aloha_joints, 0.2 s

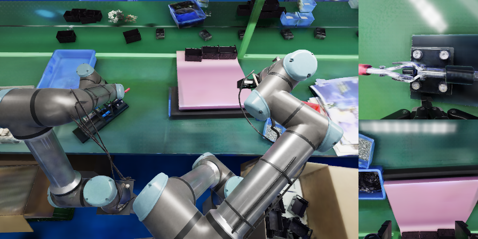R joints 45 -127 111 -95 -69 -41, 375 -333 424, 48 3 -88, -1 100 3, 87. L joints 91 -65 111 -146 -98 -49, 597 388 40, 17 -14 -97, -75 63 -22, 0. Camera -122 -46 1039, 49 1 -87, 1 -100 0
[1.594, -1.129, 1.929, -2.546, -1.714, -0.862, 0.00, 0.787, -2.213, 1.943, -1.650, -1.206, -0.714, 0.99]

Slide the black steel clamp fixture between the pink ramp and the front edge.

[1.583, -1.134, 1.936, -2.539, -1.713, -0.857, 0.00, 0.787, -2.213, 1.943, -1.650, -1.206, -0.714, 0.99]
